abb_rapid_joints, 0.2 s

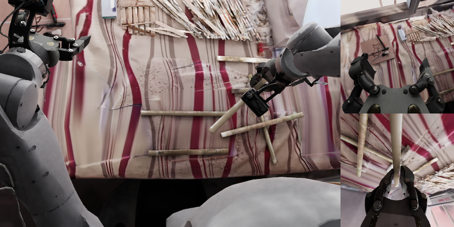R joints 28 -78 -70 -94 -48 -29 3, 380 -175 70, -3 5 -100, 74 67 1, 16. L joints 84 -85 -117 -117 62 -34 -70, 451 348 217, 77 -21 -60, -25 -97 1, 121. Camera 152 204 852, 18 -15 -97, -2 -99 15
T_ROB_R: MoveAbsJ [28.4,-77.6,-69.6,-93.9,-47.8,-28.8,2.7], vmax, fine, tool0;
T_ROB_R: g_MoveTo 16.3;
T_ROB_L: MoveAbsJ [83.9,-85.4,-117.0,-116.8,62.0,-33.5,-69.7], vmax, fine, tool0;
T_ROB_L: g_MoveTo 120.6;

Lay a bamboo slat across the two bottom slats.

T_ROB_R: MoveAbsJ [23.9,-83.5,-64.0,-86.5,-26.9,-30.2,15.0], vmax, fine, tool0;
T_ROB_R: g_MoveTo 0.0;
